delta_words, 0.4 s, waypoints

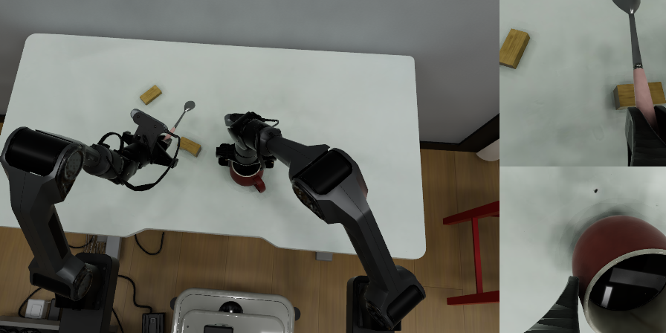R 7 1070 343, 1 100 -1, 100 -1 -6, 82. L -197 1034 388, 33 76 56, 87 0 -50, 12. Camera 1151, 1 95 30, 100 -1 0

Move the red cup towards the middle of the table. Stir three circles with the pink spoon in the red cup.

R left 2 up 2 away 2 tipaway 1 tipleft 1 close 41 L right 0 tipaway 0 close 12
